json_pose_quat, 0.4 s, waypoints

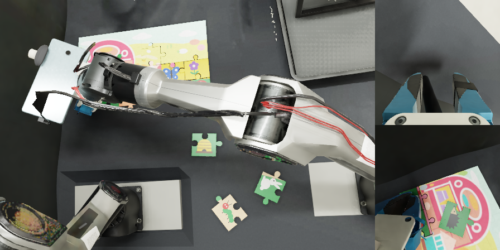R 255 332 15, 23 54 -81, 92 -40 -1, 0. L 210 466 75, 21 15 -97, 81 53 26, 48. Camera 1 0 703, 23 14 -96, -9 -98 -16
{"right": {"position": [0.255, 0.332, 0.015], "rotation": [0.173, -0.796, -0.520, -0.259], "gripper": 0.000}, "left": {"position": [0.210, 0.466, 0.075], "rotation": [0.059, 0.469, 0.874, 0.117], "gripper": 0.048}}

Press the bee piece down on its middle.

{"right": {"position": [0.253, 0.336, 0.053], "rotation": [0.187, -0.785, -0.520, -0.280]}, "left": {"rotation": [0.059, 0.469, 0.873, 0.117], "gripper": 0.047}}
